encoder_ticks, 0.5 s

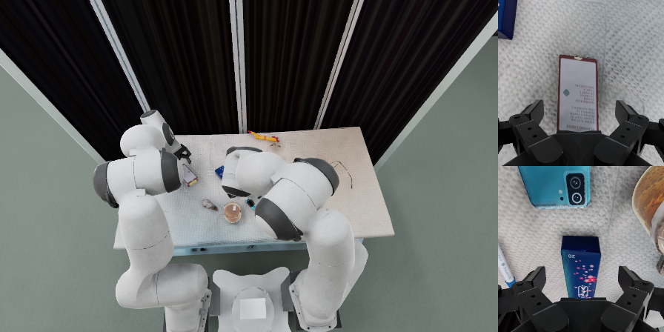R joints 45 21 -6 -130 139 178 -1, 439 29 65, 40 31 -87, -61 79 0, 85. L joints 2 32 8 -108 -16 123 114, 560 307 62, -25 -21 -95, -66 75 0, 85. Camera -97 -4 1168, 51 -2 -86, -5 -100 -1
2562,2283,1977,565,3632,4078,2031,85,2072,2416,2134,823,1865,3443,3343,85

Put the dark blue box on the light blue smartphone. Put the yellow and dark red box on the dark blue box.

2592,2368,1939,609,3657,4036,2011,80,2075,2462,2122,822,1854,3497,3354,85
